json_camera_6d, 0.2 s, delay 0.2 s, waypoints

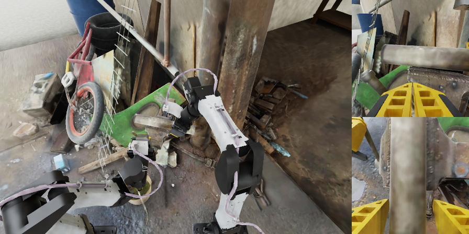R -3 38 738, -50 46 73, 22 -75 62, 54. L -125 82 713, 3 -78 62, 100 4 0, 0. Camera 1204, 1 -63 -77
{"right": {"position": [-0.003, 0.038, 0.738], "rotation": [-0.835, -0.477, -0.275, 0.222, -0.749, 0.625], "gripper": 0.054}, "left": {"position": [-0.125, 0.082, 0.713], "rotation": [0.020, -0.620, -0.784, 0.999, 0.039, -0.005], "gripper": 0.000}}

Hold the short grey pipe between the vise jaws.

{"right": {"position": [-0.006, 0.037, 0.735], "rotation": [-0.826, -0.485, -0.286, 0.221, -0.747, 0.627], "gripper": 0.053}, "left": {"position": [-0.124, 0.081, 0.713], "rotation": [0.020, -0.622, -0.783, 0.999, 0.043, -0.008], "gripper": 0.000}}
